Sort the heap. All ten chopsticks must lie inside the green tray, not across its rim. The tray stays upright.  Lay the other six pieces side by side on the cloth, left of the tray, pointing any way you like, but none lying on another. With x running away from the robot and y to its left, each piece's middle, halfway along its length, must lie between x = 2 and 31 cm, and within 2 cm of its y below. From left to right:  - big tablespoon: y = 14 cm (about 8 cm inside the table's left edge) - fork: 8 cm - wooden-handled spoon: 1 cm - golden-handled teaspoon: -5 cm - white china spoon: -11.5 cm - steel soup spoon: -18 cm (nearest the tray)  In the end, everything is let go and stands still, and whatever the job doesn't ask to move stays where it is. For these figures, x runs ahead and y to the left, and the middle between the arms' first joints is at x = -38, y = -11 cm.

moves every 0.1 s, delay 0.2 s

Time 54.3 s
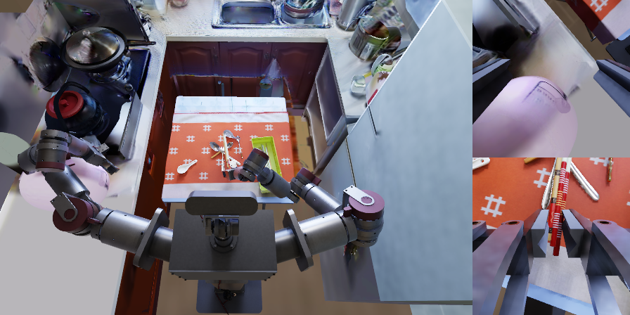C561 R496787388482587546595504530014e560751347 L371742374498596527572520434082e327698353

R562500495499502493490
R562500495499502493490e525511501
R561500495499502493490e525514496
R557502495499503494490
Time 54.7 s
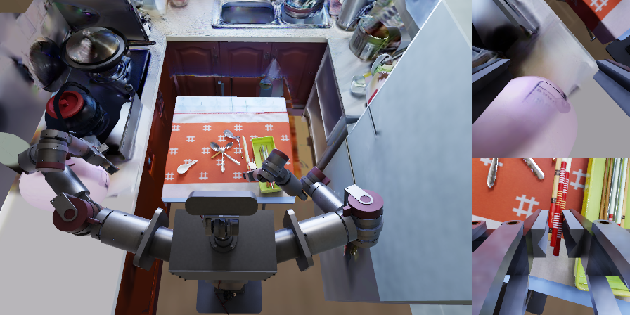C561 R521787386491589545596495529014e570755349 L371742374498596527572520434082e327698353

R553503493499503495490e481528435
R540518488497505497490e495523447
R522529491497505499490
R508529496
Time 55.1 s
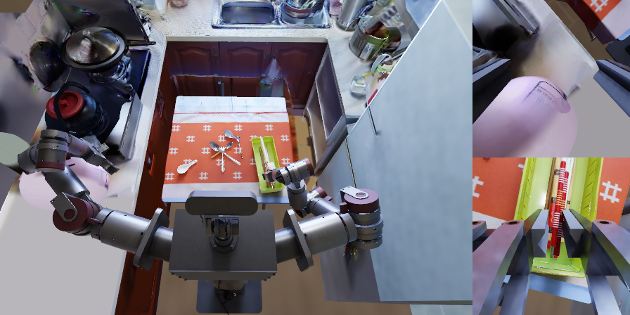C561 R544787385500589545595486528014e571764334 L371742374498596527572520434082e327698353

R503527498
R501521498
R502516498
R501508499500500500514
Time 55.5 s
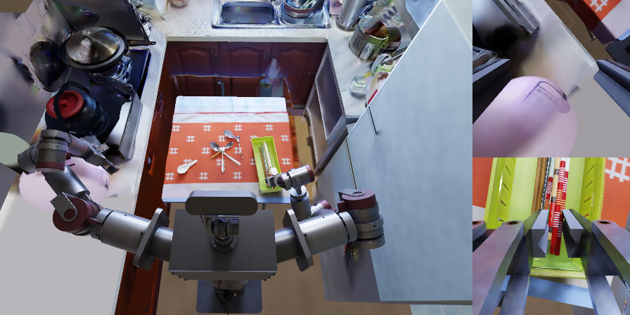C561 R547797383501590544596486526014e575769324 L371742374498596527572520434082e327698353

R501503499500500500514
R500500500500500500512
hold
hold
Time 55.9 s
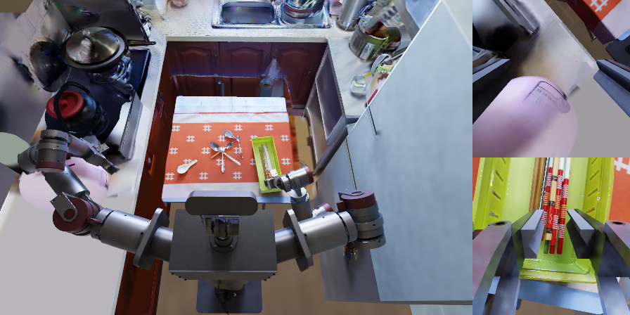C561 R547801383502590544596486526026e577771321 L371742374498596527572520434082e327698353

hold
hold
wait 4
R500493500 L510502503500498499460
R500486500 L520504505500496499460
